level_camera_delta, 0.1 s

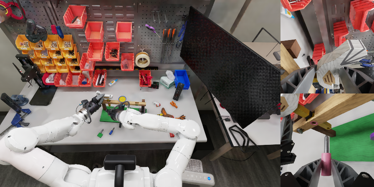R -184 894 521, -55 66 51, 76 65 -3, 16. L -229 822 616, 54 6 84, 14 -99 -1, 34. Camera 1046, 3 78 62, 100 -3 0

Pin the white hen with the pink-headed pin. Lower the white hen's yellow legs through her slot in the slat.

R492496507501501503484 L500500500500500500466
